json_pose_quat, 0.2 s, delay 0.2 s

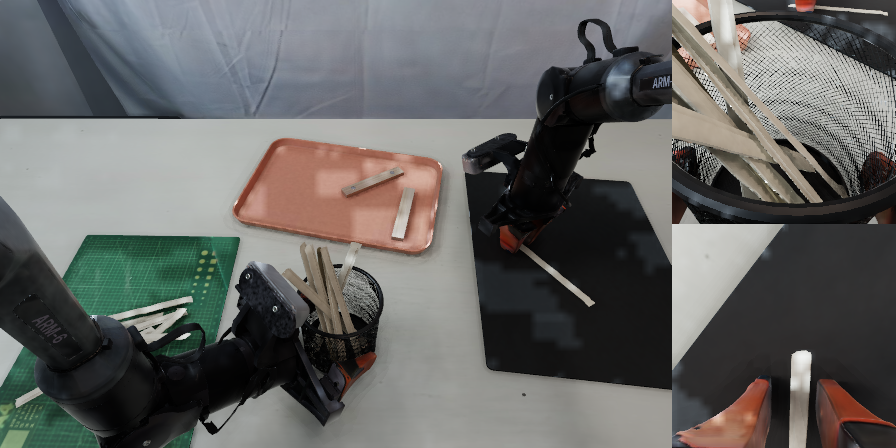R 415 -257 16, 0 0 -100, 54 -84 0, 20. L 256 -7 36, 56 -72 -42, -79 -61 0, 86. Camera -12 -14 483, 70 1 -72, 0 -100 -1
{"right": {"position": [0.415, -0.257, 0.016], "rotation": [0.001, 0.960, 0.279, -0.001], "gripper": 0.020}, "left": {"position": [0.256, -0.007, 0.036], "rotation": [0.236, 0.756, -0.371, 0.485], "gripper": 0.086}}

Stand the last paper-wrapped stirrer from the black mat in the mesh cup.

{"right": {"position": [0.415, -0.257, 0.009], "rotation": [0.002, 0.960, 0.279, 0.000], "gripper": 0.000}, "left": {"rotation": [0.236, 0.756, -0.371, 0.486], "gripper": 0.079}}
